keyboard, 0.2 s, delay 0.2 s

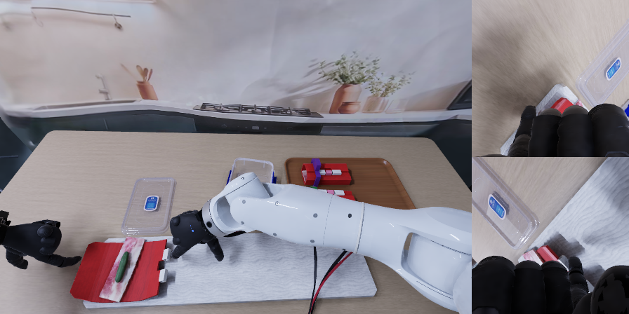R -101 631 305, 14 99 8, 99 -14 -7, 91, tips -43 -95 208, -35 -213 200, -10 -146 111, 0 -145 100, 18 -139 91. L -473 643 292, -15 99 7, 98 13 14, 93, tips -28 86 210, -17 204 208, -2 137 116, 12 137 103, 26 136 94. Camera 698, 0 72 69, 100 0 0

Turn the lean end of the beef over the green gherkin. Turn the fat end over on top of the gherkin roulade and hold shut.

R> f8 z3 L> d8 r7 z2
